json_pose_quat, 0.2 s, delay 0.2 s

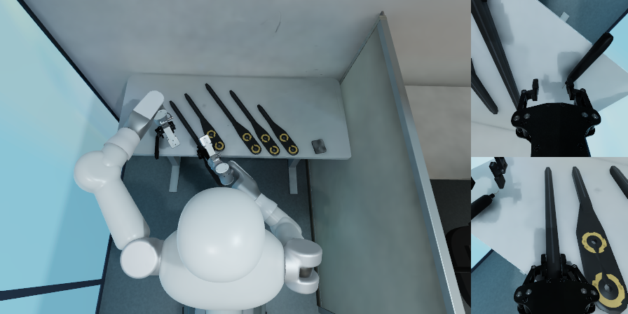R 522 152 14, 70 51 -50, 58 -81 -1, 24. L 554 312 91, 7 5 -100, -58 82 0, 46. Camera -4 -19 1202, 38 0 -93, 5 -100 2
{"right": {"position": [0.522, 0.152, 0.014], "rotation": [0.155, -0.825, -0.264, -0.475], "gripper": 0.024}, "left": {"position": [0.554, 0.312, 0.091], "rotation": [0.040, -0.302, 0.952, 0.012], "gripper": 0.046}}

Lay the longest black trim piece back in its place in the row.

{"right": {"position": [0.552, 0.141, 0.052], "rotation": [0.158, -0.823, -0.261, -0.479], "gripper": 0.011}}
